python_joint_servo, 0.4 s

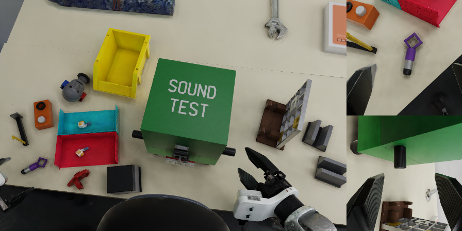R joints 25 -56 -17 -49 -13 -1 28, 229 -139 133, 74 54 -41, 52 -6 85, 52. L joints 22 54 38 20 -16 -15 -66, 167 370 50, 65 -33 -68, -64 -72 -26, 82. Camera 81 -3 683, 40 4 -92, 11 -99 0
right.servo_j([0.443, -0.983, -0.297, -0.850, -0.228, -0.013, 0.485])
right.gripper.move(0.052)
left.servo_j([0.384, 0.935, 0.667, 0.352, -0.280, -0.266, -1.159])
left.gripper.move(0.082)

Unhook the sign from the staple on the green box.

right.servo_j([0.455, -0.805, 0.049, -0.737, -0.795, -0.191, 0.094])
right.gripper.move(0.050)
